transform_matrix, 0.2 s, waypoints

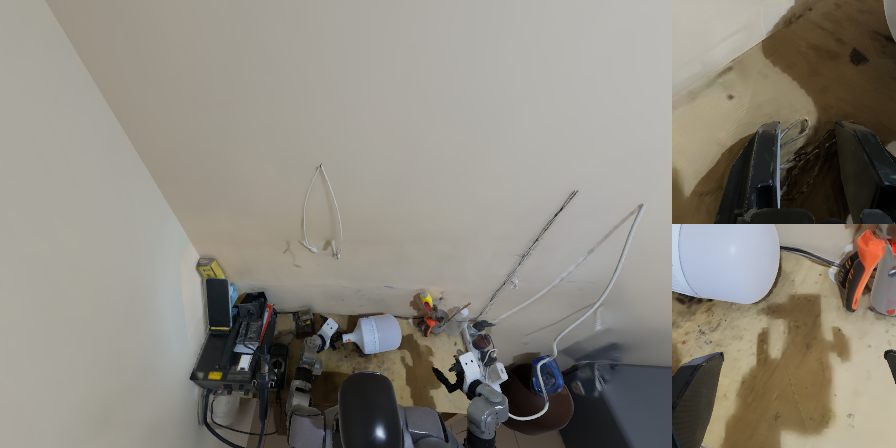R 170 -275 182, 73 33 -60, 36 -93 -7, 81. L 355 43 8, 53 -68 -51, -78 -62 1, 26. Camera -97 63 1097, 69 -1 -72, -3 -100 -1
right matrix: 0.577 0.365 0.731 0.170 0.168 -0.928 0.331 -0.275 0.799 -0.069 -0.597 0.182; gripper: 0.081
left matrix: 0.324 -0.784 0.530 0.355 -0.395 -0.621 -0.677 0.043 0.860 0.010 -0.511 0.008; gripper: 0.026

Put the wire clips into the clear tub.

right matrix: 0.577 0.364 0.731 0.170 0.168 -0.929 0.330 -0.275 0.799 -0.068 -0.597 0.182
left matrix: 0.414 -0.632 0.655 0.346 -0.324 -0.775 -0.542 0.047 0.850 0.012 -0.526 0.006; gripper: 0.024
